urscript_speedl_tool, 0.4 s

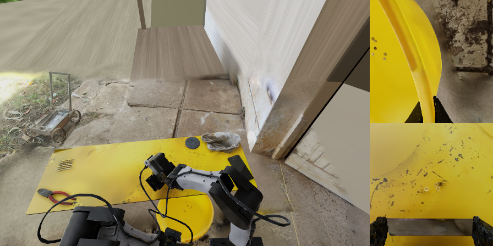R -133 800 387, -46 80 40, 64 -1 76, 78. L -40 902 152, 19 90 40, -28 44 -85, 8. Camera 868, 0 74 67, 100 0 0

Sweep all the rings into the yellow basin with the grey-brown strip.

speedl(in_tool([0.015, 0.002, 0.004, 0.01, 0.01, -0.01]), a=5) # right
rq_move(154) # right
speedl(in_tool([0.000, -0.001, 0.000, 0.00, 0.00, 0.00]), a=5) # left
rq_move(255) # left
